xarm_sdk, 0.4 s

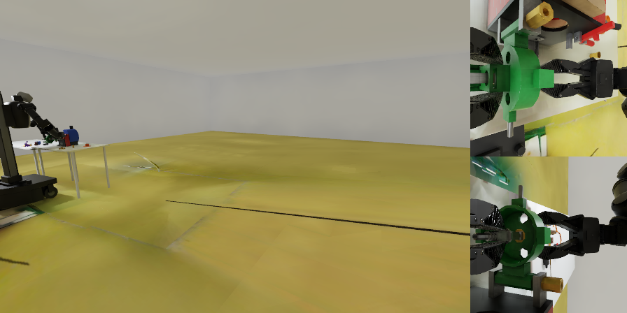R 314 -47 122, 5 97 -25, 100 -6 0, 14. L 318 26 125, -5 -70 -71, -100 6 1, 38. Camera -1644 -3842 562, 90 38 -21, 39 -92 0
right.set_servo_cartesian([313.8, -46.8, 122.1, -179.1, -75.3, 85.9])
right.set_gripper_position(130)
left.set_servo_cartesian([317.8, 25.7, 124.7, 179.6, -45.0, -93.2])
left.set_gripper_position(349)

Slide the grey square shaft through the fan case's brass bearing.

right.set_servo_cartesian([315.3, -25.7, 122.3, -179.1, -75.4, 86.0])
right.set_gripper_position(105)
left.set_servo_cartesian([317.6, 25.8, 124.5, 179.5, -44.9, -93.2])
left.set_gripper_position(0)
